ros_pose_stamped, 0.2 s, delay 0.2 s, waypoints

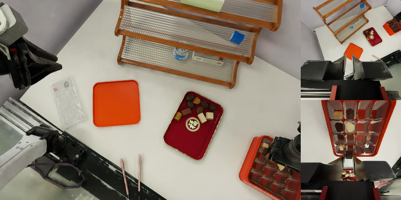R 373 -349 97, 1 -36 -93, -100 -6 1, 26. L 207 283 372, 80 -36 -48, -40 -92 1, 20. Camera 150 -1 762, 24 14 -96, 53 -85 1
right_pose: {position: {x: 0.3731, y: -0.3495, z: 0.0966}, orientation: {x: 0.716, y: -0.674, z: 0.127, w: 0.130}}
right_gripper: {position: 0.0256}
left_pose: {position: {x: 0.2073, y: 0.2828, z: 0.3723}, orientation: {x: 0.842, y: -0.174, z: 0.500, w: 0.109}}
left_gripper: {position: 0.0201}

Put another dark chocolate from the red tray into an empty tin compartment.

right_pose: {position: {x: 0.3709, y: -0.3522, z: 0.0980}, orientation: {x: 0.716, y: -0.672, z: 0.133, w: 0.134}}
right_gripper: {position: 0.0194}
left_pose: {position: {x: 0.2069, y: 0.2822, z: 0.3731}, orientation: {x: 0.842, y: -0.173, z: 0.500, w: 0.104}}
left_gripper: {position: 0.0198}
